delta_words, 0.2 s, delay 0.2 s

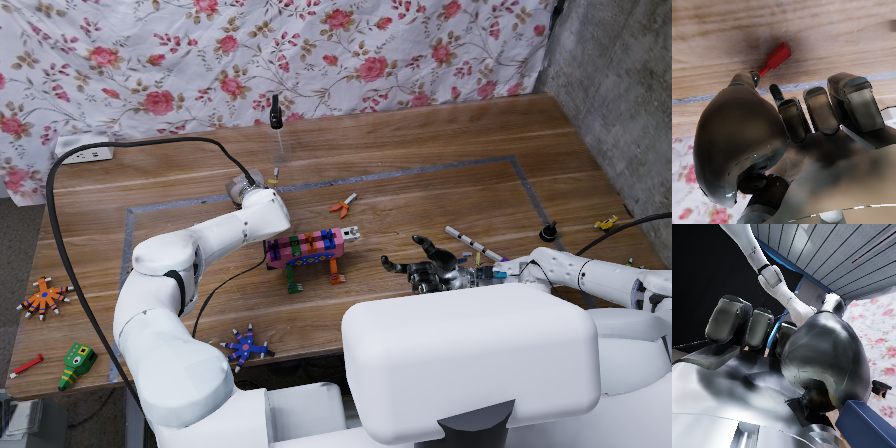R 130 853 609, -59 -80 9, 78 -55 30, 61, tips -5 -136 242, -4 -210 242, 9 -149 145, 31 -152 139, 49 -153 126. L -172 1030 889, 22 94 26, -76 0 65, 19, tips -31 157 224, -30 186 222, -17 158 128, 3 162 122, 21 171 111. Camera 1060, 0 78 62, 100 0 0

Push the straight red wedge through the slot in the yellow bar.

R right 0 open 2t500500500i500501500 L right 4 down 15 away 4 tipaway 0 open 2r500500500
